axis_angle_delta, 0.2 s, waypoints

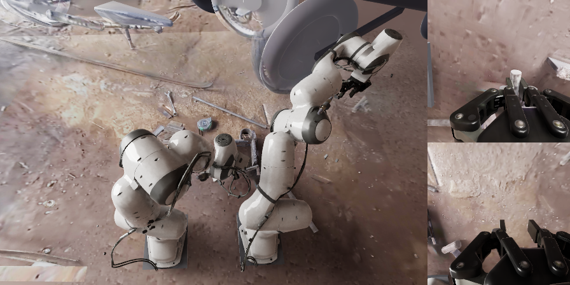R 563 -668 344, 0 1 -100, -3 -100 -1, 46. L 262 -119 109, -5 -21 -98, 96 25 -10, 17. Camera -164 11 1269, 46 -2 -89, -4 -100 1

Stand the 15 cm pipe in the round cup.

right position: 0.0 0.0 0.0; rotation: -0.25 0.56 -0.79 0.1
left position: 2.9 -1.1 4.4; rotation: -0.10 0.55 0.83 12.6; gripper: 0.0
